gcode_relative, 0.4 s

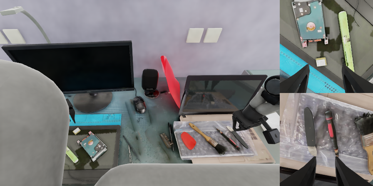R 366 -352 113, 0 1 -100, -30 95 1, 29. L 368 360 133, -20 -17 -96, -65 76 0, 50. Base. Camera 66 61 630, 70 0 -72, 0 -100 0

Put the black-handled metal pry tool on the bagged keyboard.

T1 G91 G1 X7.1 Y30.7 Z36.9 A-0.4 B-0.3 C-6.3 S30.0
T2 G91 G1 X0.0 Y0.0 Z0.0 A0.0 B0.0 C0.0 S51.4
